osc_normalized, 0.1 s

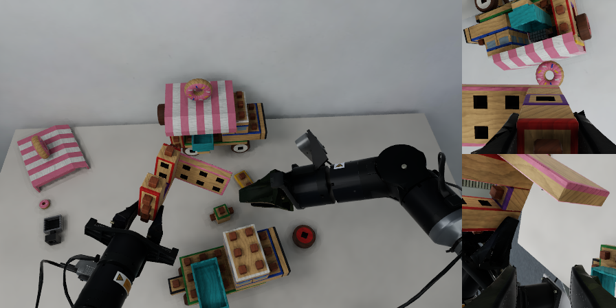R 260 -33 284, 11 87 -48, 17 -49 -85, 33. L 259 144 247, 91 -24 -35, 33 92 22, 31. Camera 14 15 800, 54 -3 -84, -5 -100 0

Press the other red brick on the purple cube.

[0.018, -0.003, 0.002, -0.023, -0.068, 0.029, 0.35, 0.006, -0.082, -0.044, 0.033, 0.027, -0.035, 1.00]
